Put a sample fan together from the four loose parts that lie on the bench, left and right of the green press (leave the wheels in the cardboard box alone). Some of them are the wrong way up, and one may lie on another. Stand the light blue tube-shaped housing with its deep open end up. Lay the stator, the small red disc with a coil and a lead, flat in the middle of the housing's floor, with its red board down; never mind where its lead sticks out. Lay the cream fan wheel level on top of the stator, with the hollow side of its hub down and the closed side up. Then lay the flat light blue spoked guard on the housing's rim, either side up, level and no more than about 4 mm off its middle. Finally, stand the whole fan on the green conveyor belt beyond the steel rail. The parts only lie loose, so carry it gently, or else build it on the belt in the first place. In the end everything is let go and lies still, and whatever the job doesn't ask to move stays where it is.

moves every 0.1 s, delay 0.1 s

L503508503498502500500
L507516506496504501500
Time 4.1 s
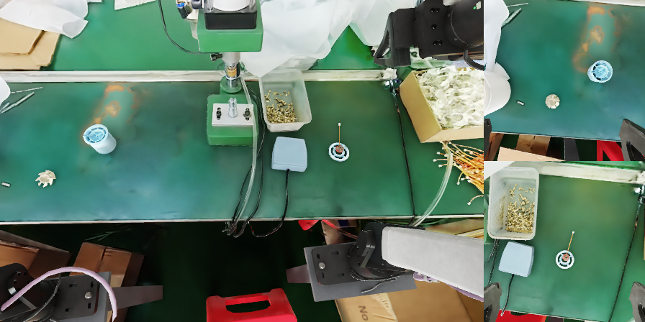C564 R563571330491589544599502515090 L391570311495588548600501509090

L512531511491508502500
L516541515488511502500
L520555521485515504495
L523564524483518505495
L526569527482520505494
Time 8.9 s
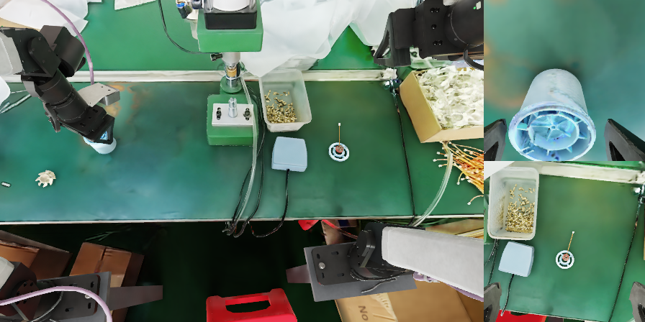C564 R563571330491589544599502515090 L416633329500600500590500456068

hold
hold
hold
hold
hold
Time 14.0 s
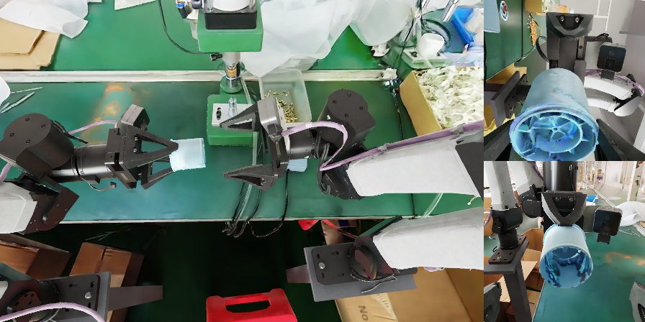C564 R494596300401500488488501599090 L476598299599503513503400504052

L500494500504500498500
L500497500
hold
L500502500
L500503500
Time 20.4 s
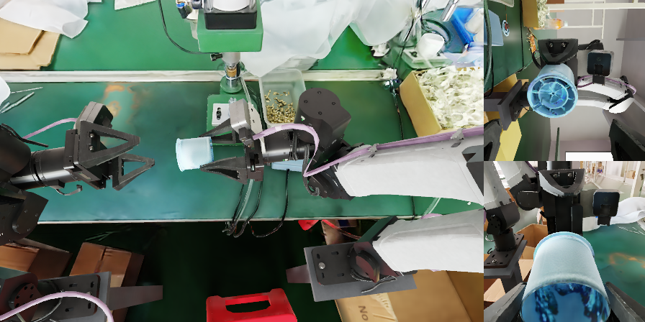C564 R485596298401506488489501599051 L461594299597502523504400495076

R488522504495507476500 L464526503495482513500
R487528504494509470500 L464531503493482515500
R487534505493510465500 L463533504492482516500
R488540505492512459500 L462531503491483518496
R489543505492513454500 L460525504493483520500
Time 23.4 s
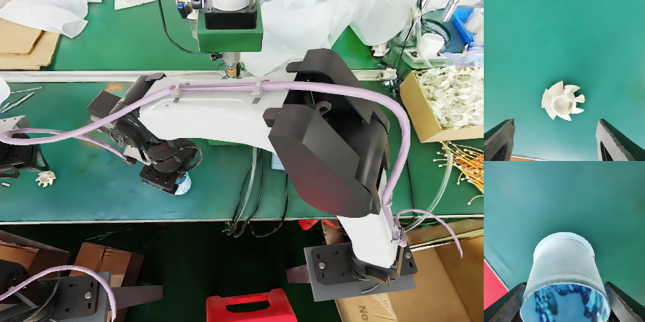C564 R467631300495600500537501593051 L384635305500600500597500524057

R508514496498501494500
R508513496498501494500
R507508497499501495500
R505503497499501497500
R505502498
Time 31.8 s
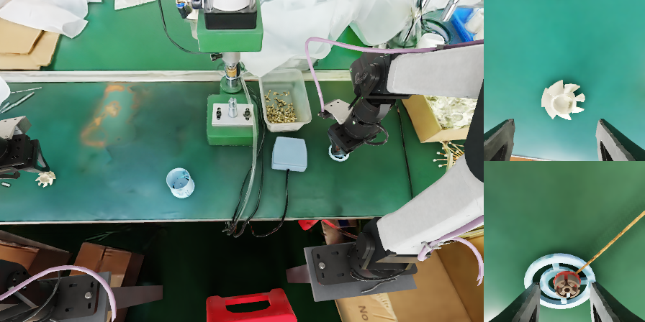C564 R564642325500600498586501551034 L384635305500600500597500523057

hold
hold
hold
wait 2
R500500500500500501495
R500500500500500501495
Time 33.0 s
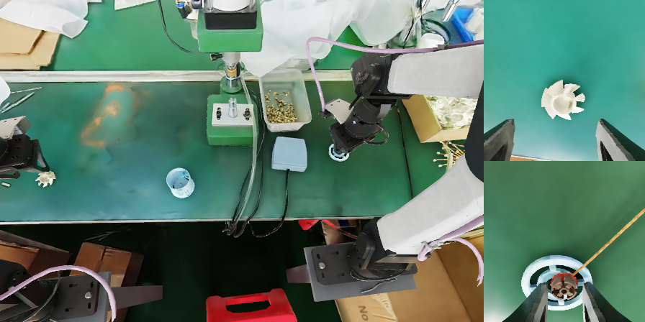C564 R564642326500600499586501551023 L384635305500600500597500523057

R499500500500500500494
R499500500500500500494
R500500500500500500494
R500500500500501500495
R500500500500501500495
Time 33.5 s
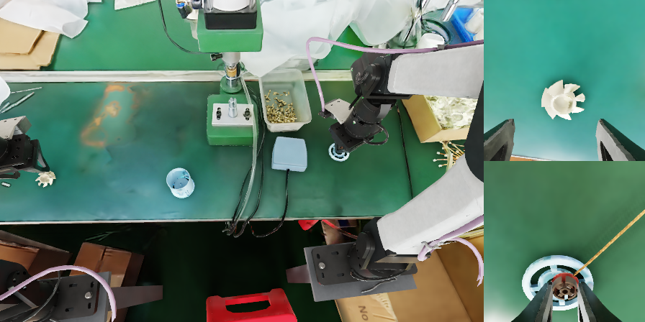C564 R564642326500600499586501551017 L384635305500600500597500523057

R500500500500500500507
hold
R500493500
R500486500
R497471498500498500500
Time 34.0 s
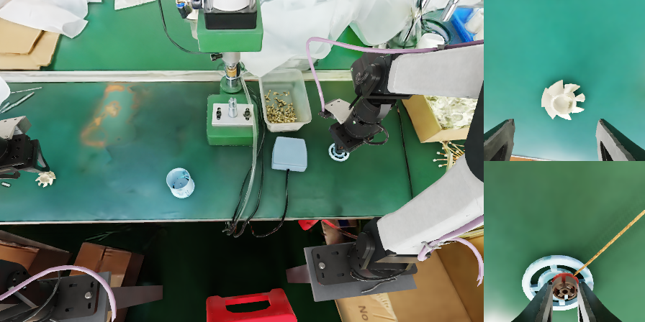C564 R564642326500600498586501551017 L384635305500600500597500523057

R493457498500496500500
R485438496502492500500
R477429490502489500500
R461436474500487500500
R449447460498486500500
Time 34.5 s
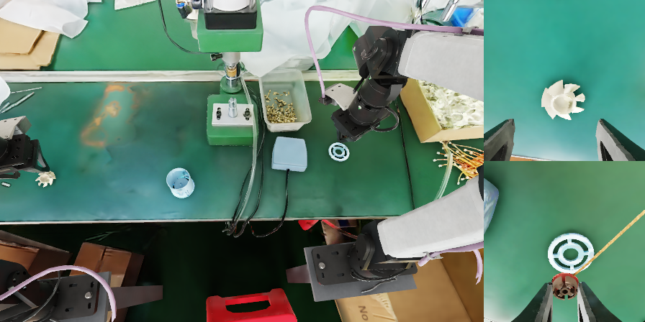C564 R557623325500600502581499559017 L384635305500600500597500523057

R439466450496487500500
R437477449496490499500
R437484451498493500500
R437487453499494500500
R433489464500495500500
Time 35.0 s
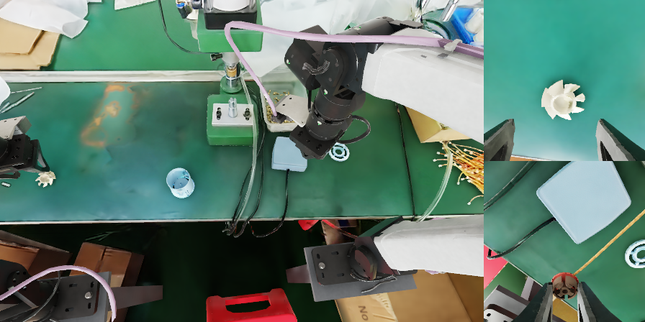C564 R530615305501600498563501578017 L384635305500600500597500523057

R429489476501496501500
R422491497502496501500
R420494509502496501500
R419495514502494502500
R419496513502492502500
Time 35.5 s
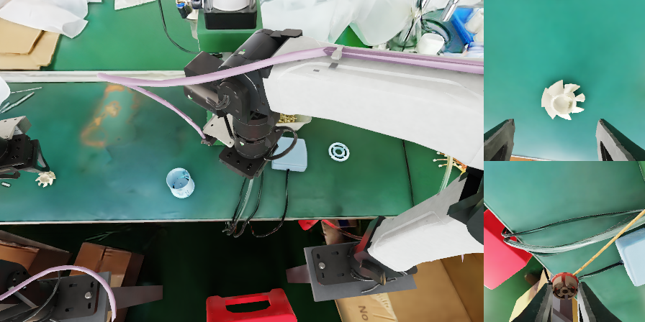C564 R499615300502600498552501585017 L384635305500600500597500523057

R428500504502491501500
R436506497501491501500
R457515493500493499500
R470521494500494499500
R482520497501496500500
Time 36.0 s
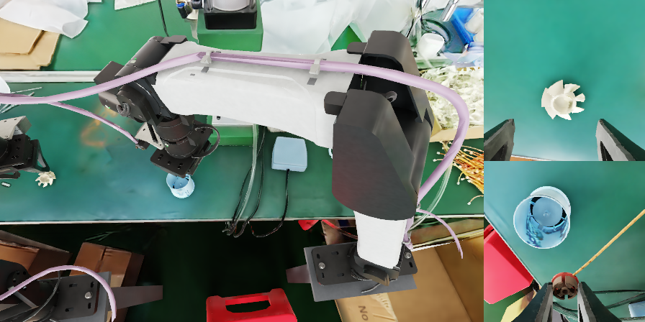C564 R476621300502600498541501591017 L384635305500600500597500523057

R484517500502496502500
R487509501502497503500
R492505501502498502500
R496503500
R497503499
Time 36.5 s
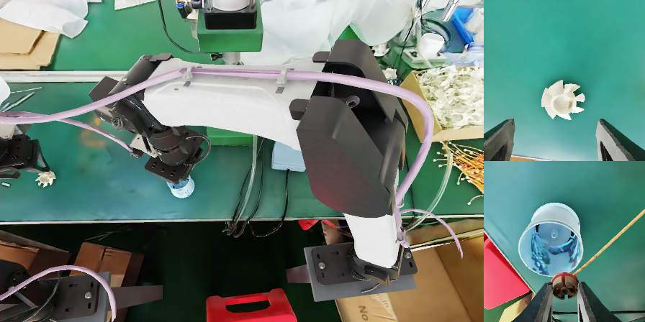C564 R472624300500600498540501592017 L384635305500600500597500523057

R498502499
R498502499
R499502499
hold
hold
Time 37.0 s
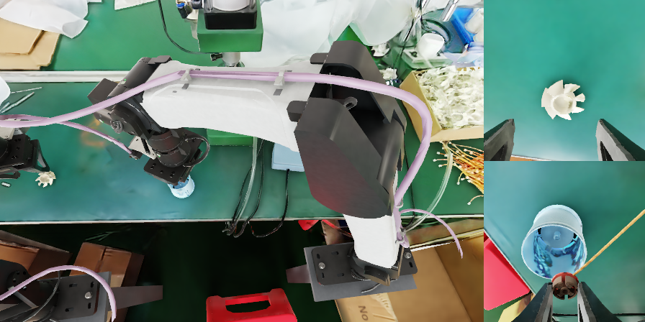C564 R472625299500600499539501592017 L384635305500600500597500523057

hold
hold
R493501499 L503507499
R486502498 L507514497
R486501499 L506514498
R489500500 L503514500
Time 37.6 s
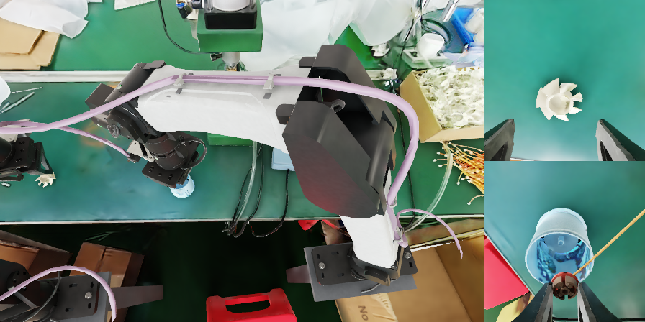C564 R470627299501600498537501593017 L385637303500600499597500522057

R496499502 L498513505
R497497503 L498510504
R497502503 L498510504
R498505503 L498508504
R498507502 L499507503
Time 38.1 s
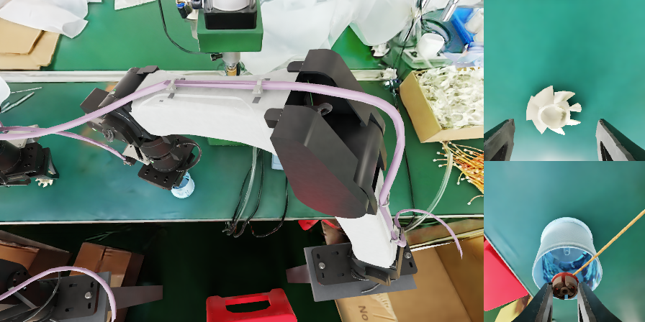C564 R468628298500600498537501593017 L386641304500600499598500522057

R500509502 L499506502
R500510502 L499505502
R500509502 L499504502
R499507502 L499503501
R499506502 L499502501
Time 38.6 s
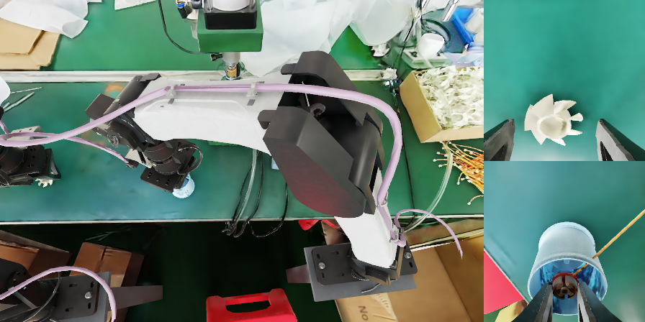C564 R468631298501600498537501593017 L386643304500600500598500522057

R499503502 L499502501
R500502502 L499502501
hold
hold
hold
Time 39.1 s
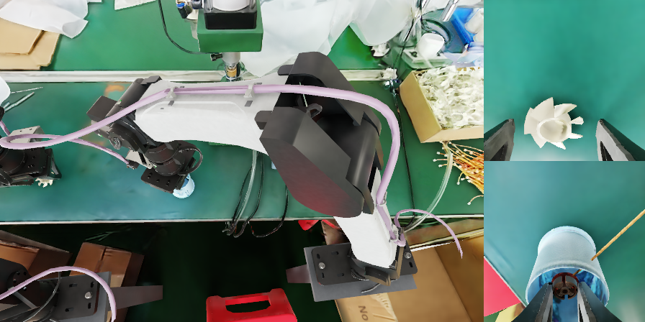C564 R468632298500600499537501593017 L386643304500600500597500523057

hold
R501500501500502499514 L500500500500500500495
R501500501500502499505 L500500499500500500495
L500500499500500500494
L501500500500500500494
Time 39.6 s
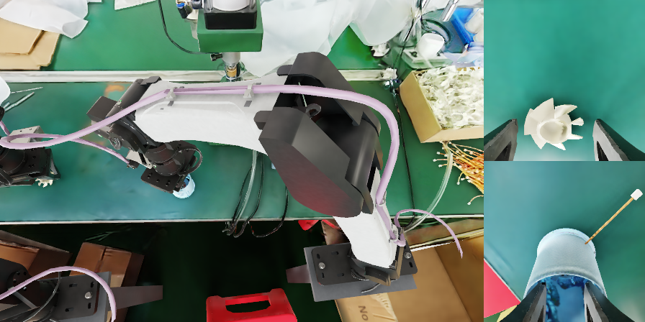C564 R468633299500600499538501593024 L386643304500600500597500523052

L500499501500500500494
R500498501 L500499501500500500494
R500498501 L500499501500500500494
R499498500 L500499501500500500494
R499498500 L500499501500500500494
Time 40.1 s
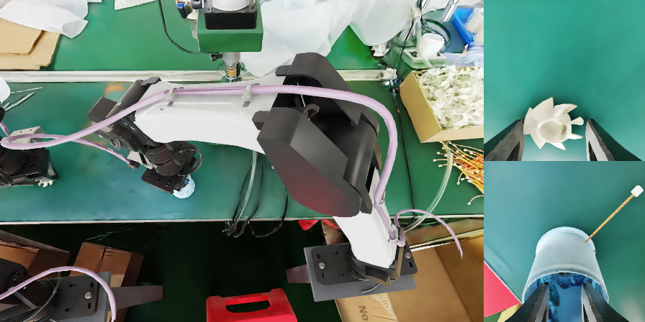C564 R468633298501600499538501592022 L386643304500600500597500523040

R499498500 L500499500500500500494
R499498501 L499499501500500500494
L499499501500500500495
L500499500500500500495
L500499501500500500507
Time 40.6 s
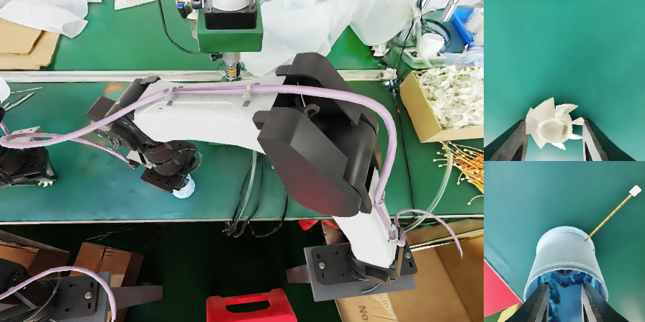C564 R468633299501600499538501592022 L386643304500600500597500523038

hold
L500492501
R499498500 L500485501
R499494500 L505473501507497497500
R499489500 L510462500515494495500
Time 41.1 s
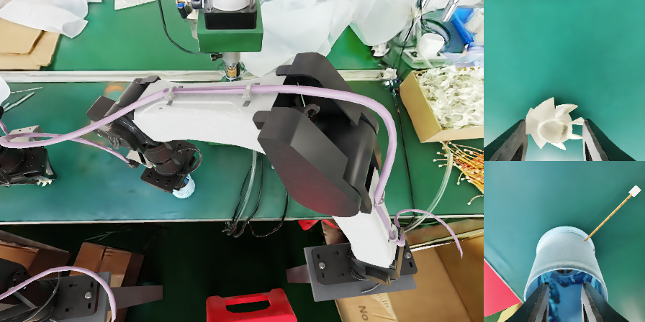C564 R468632299501600499538501592022 L386642304500600499597500524038

R500483500 L525449500524490489500
R501477500 L538444497530487484500
R502472499 L556452495530487475500
R502469499 L569460495530489469500
R507470498501498506500 L580469497527493463500
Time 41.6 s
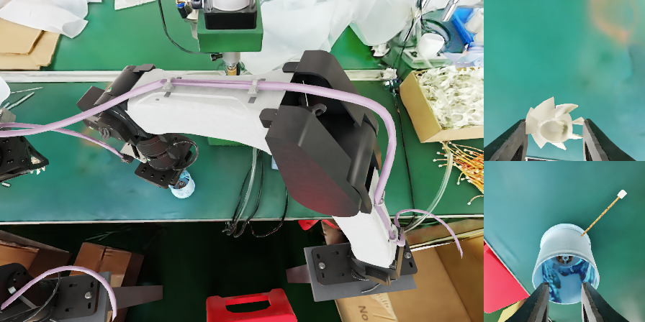C564 R467627299501600499538501592022 L396623304510594533592479532038

R511472498502496513500 L585472500526497459500
R518471498503494523500 L585470504524501456500
R517465501505491533500 L584467506522504454500
R516462505507489544513 L580464507518508455500
R513461507509486551513 L575462508515510456500
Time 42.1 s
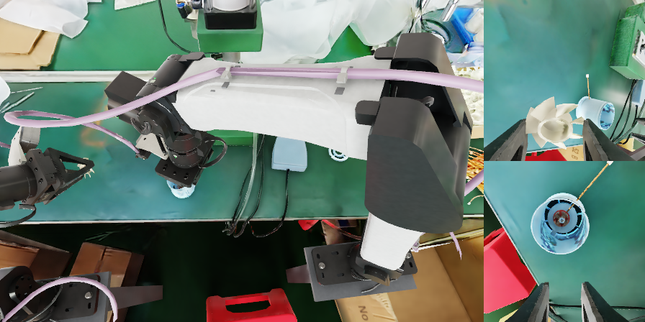C564 R478619297486599499535506593025 L428617300549569554571432522038

R513461506511484555520 L566460508513512460500
R511459507512482558513 L560460507512513464500
R510455505514480560518 L554459507511515468500
R511452503515479561512 L551460505510516471500
R508448498516478560514 L548459503510517473500
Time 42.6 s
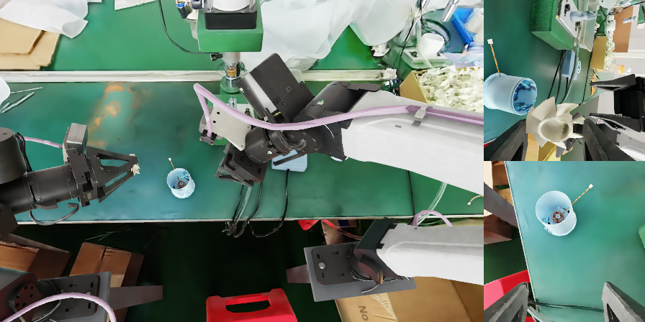C564 R495611301429570502521518596057 L455611301582537543536407512038

R505445494517478558508 L547459500511517474500
R492451490517479548505 L544457498512518476500
R484458488517481538500 L541458497511518478500
R478465487515484531500 L535458496511517480500
R480472489513488526500 L532456498512516481500
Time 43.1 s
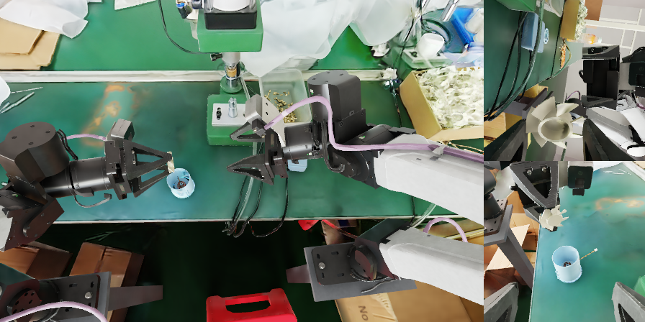C564 R496603302405530497501514599066 L471608300594520526518402512038

R483477490511491522500 L525459497513513484500
R487476492511493520500 L519464496512511486500
R490476492510494518500 L511470495511507489500
R492478491509495516500 L505475496510505492500
R495481490508495513500 L502479496510503494500
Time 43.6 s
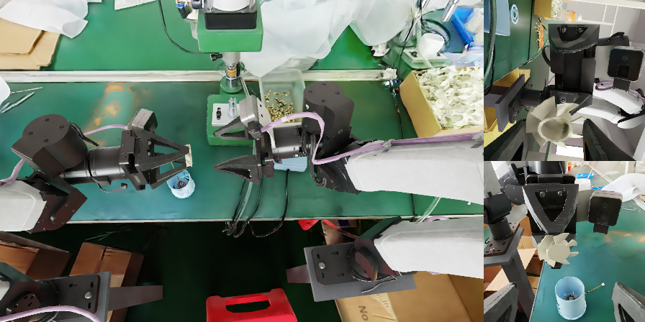C564 R490601302401512491492510599066 L479602300599507515506401509038

R497483490508496511500 L501482497510503495500
R499485491507497509500 L501483498509502496500
R501488490506497507500 L501484498509502496500
R502491490505497505500 L501486499508501497500
R502493490504497504500 L501489499506501497500
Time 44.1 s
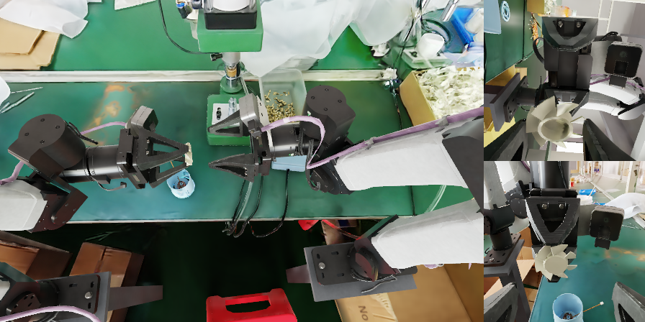C564 R488598302401503490490505599066 L479599300599504513503400505038

R502495491503498503500 L500492499505501498500
R501496492503498502500 L500495499503500499500
R501496495502499502500 L500497500
R501497498
R501497499
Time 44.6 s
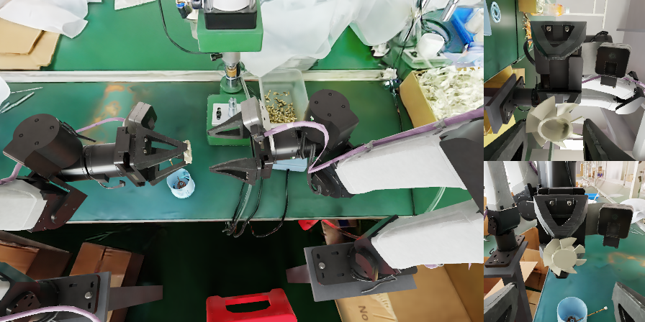C564 R488597299401501488488502599066 L480597300599501513501400500038

hold
L500503500
L500503500
L500503500
L500502500
hold
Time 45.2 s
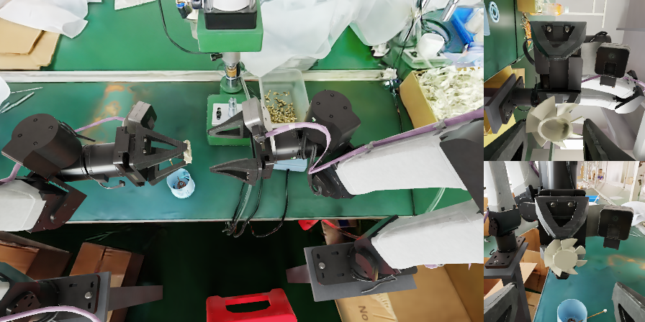C564 R489596299401500488488501599066 L480597299599501512501400500038

hold
hold
hold
R494502500
R488501499
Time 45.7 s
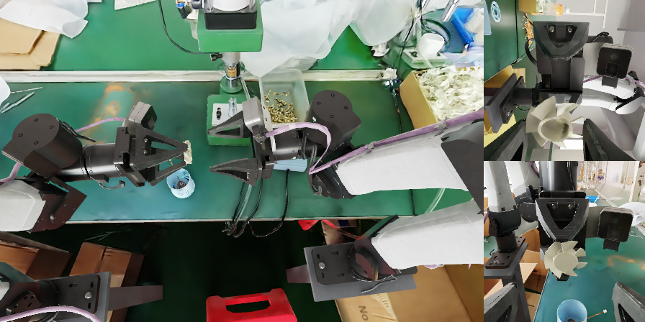C564 R489596299401500487487501599066 L480597299599502513502400500038

R484501499
R484501503
R486501507
R487500509
R488499508
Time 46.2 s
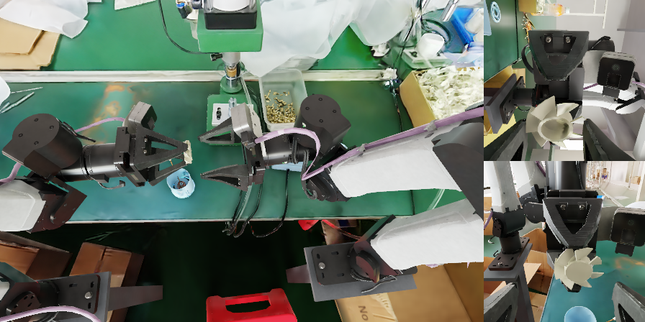C564 R485597296401501485485502599066 L480597300599502513502400500038

R490499508
R490499507
R490500507
R489500506500501500495
R490499507500501500495
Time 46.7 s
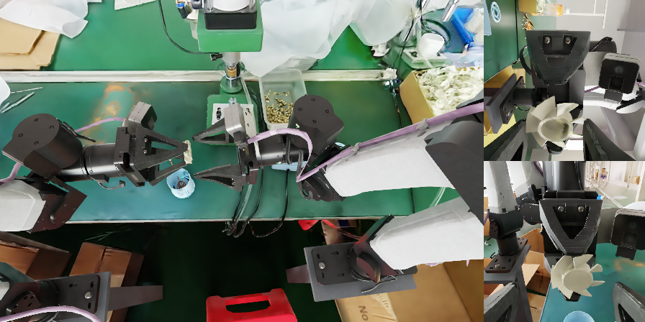C564 R482597296401501486486502599065 L480597300599502513502400500038

R492499507500502500494
R494500507500502500495
R495500506
R495500506
R495500506
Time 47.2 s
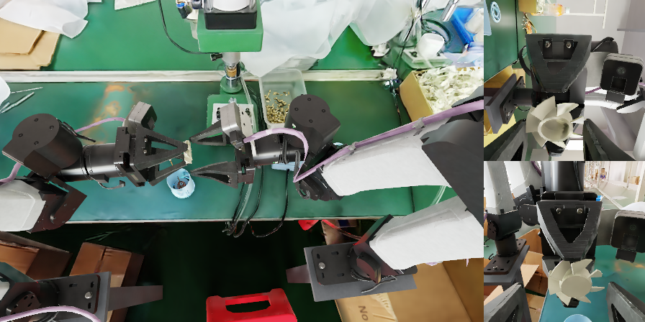C564 R481597296401501486486501599057 L480597300599502513502400500038

R496500505
R498500504
hold
hold
hold
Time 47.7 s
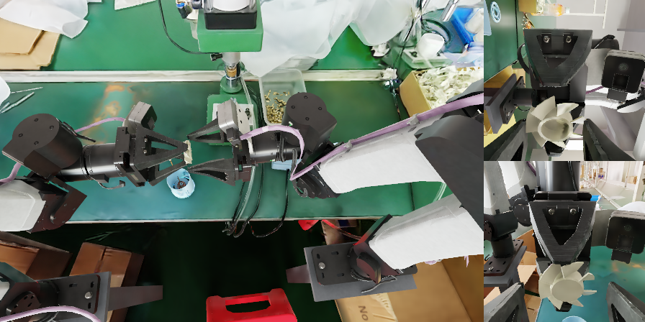C564 R480597298401501487487502599057 L480597300599502513502400500038

hold
R500500500501500500495
R500500500500500500495
R500500500500500500494
R500500500501500500494
R500500500500500500494
